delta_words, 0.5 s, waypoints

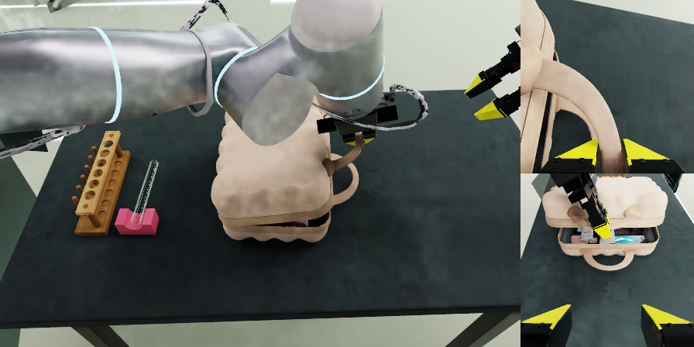R 377 437 530, -65 76 4, 6 0 100, 52. L 181 526 535, 28 88 39, 96 -28 -6, 14. Camera 699, -2 76 65, 100 3 0

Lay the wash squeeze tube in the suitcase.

R right 1 up 1 tipaway 0 open 1 L right 21 down 60 near 3 tipaway 1 cw 1 tipleft 12 close 14
